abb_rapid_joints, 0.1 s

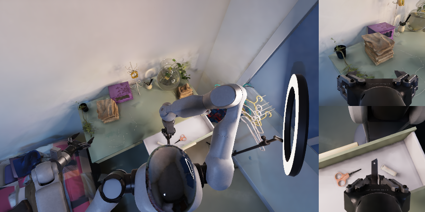R joints 62 81 -109 115 27 21 -44, 262 -52 98, -25 1 -97, 0 100 1, 18. L joints 141 -54 -112 -121 -53 34 51, 302 469 232, 77 -30 -56, -36 -93 1, 102. Camera -16 23 1170, 45 -3 -89, -9 -100 -1
T_ROB_R: MoveAbsJ [61.6,80.7,-109.1,115.4,26.7,21.4,-44.1], vmax, fine, tool0;
T_ROB_R: g_MoveTo 17.6;
T_ROB_L: MoveAbsJ [141.4,-53.5,-112.2,-120.7,-53.1,33.8,51.1], vmax, fine, tool0;
T_ROB_L: g_MoveTo 101.8;

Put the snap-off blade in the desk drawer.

T_ROB_R: MoveAbsJ [52.0,83.7,-112.6,112.9,20.4,17.1,-39.2], vmax, fine, tool0;
T_ROB_R: g_MoveTo 0.0;
